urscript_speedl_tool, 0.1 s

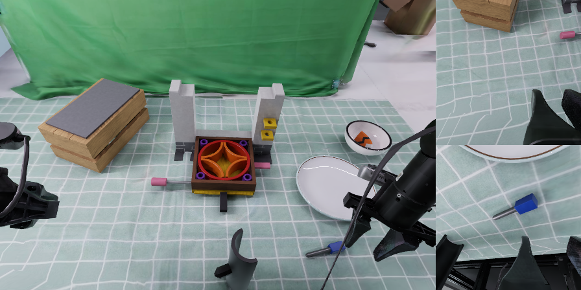R 271 446 186, -26 93 -26, 90 14 -41, 45. L -247 333 197, 6 85 52, 99 1 -12, 27. Camera 517, 2 73 69, 100 -3 0

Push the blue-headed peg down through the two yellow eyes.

speedl(in_tool([0.047, 0.002, 0.012, 0.38, -0.22, 1.12]), a=5) # right
rq_move(137) # right
speedl(in_tool([0.000, 0.000, 0.000, 0.00, 0.00, 0.00]), a=5) # left
rq_move(187) # left
